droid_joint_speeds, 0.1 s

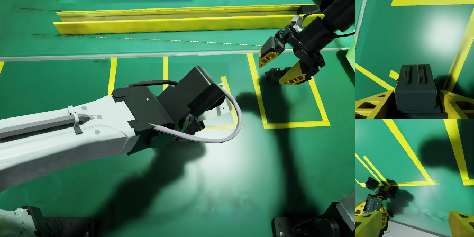R joints 1 120 107 -89 -30 20, 359 -218 137, -19 50 -85, -41 -82 -39, 62. L joints -56 100 66 -25 -17 22, 278 -16 97, 52 -26 -81, -83 -35 -42, 42. Camera 52 13 563, 39 0 -92, 0 -100 0

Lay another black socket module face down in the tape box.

[0.08, -0.34, -0.60, 0.40, -0.47, 0.48, 0.34, -0.14, 0.24, -0.01, 0.62, -0.27, -0.12, 1.00]
